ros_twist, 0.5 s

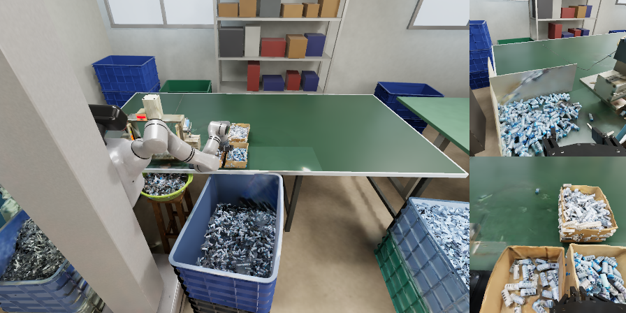R 454 -445 62, 57 -6 -82, 1 -100 8, 8. L 332 412 178, 74 -33 -59, -40 -92 2, 64. Camera -673 -540 876, 80 3 -61, 4 -100 0

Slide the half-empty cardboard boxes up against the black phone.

right_twist: {linear: {x: 0.002, y: -0.018, z: 0.001}, angular: {x: 0.01, y: -0.01, z: 0.00}}
right_gripper: {position: 0.023}
left_twist: {linear: {x: 0.000, y: 0.000, z: 0.000}, angular: {x: 0.00, y: 0.00, z: 0.00}}
left_gripper: {position: 0.064}
